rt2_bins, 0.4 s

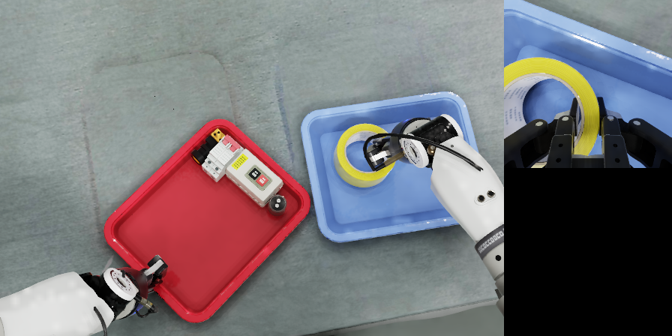R 495 -266 41, 32 12 -94, 33 -94 0, 23. L 319 199 29, 14 -23 -96, 52 -81 27, 18. Camera 191 43 1159, 26 -5 -96, -19 -98 0

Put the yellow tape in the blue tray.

0 128 128 125 128 128 128 255 131 139 128 129 128 105 255
